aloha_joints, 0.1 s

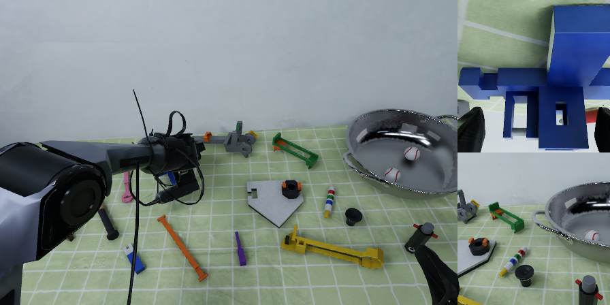R joints 7 -2 1 2 16 3, 180 -269 181, 97 14 -21, 13 -99 -8, 100. L joints -25 128 -84 64 36 79, 516 187 36, 64 30 -71, -42 91 0, 69. Camera 13 14 547, 71 4 -70, 0 -100 -7
[-0.430, 2.227, -1.462, 1.122, 0.624, 1.386, 0.68, 0.130, -0.027, 0.017, 0.038, 0.286, 0.047, 1.00]

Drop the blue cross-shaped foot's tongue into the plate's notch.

[-0.429, 2.227, -1.462, 1.122, 0.621, 1.384, 0.68, 0.130, -0.027, 0.017, 0.038, 0.286, 0.047, 1.00]
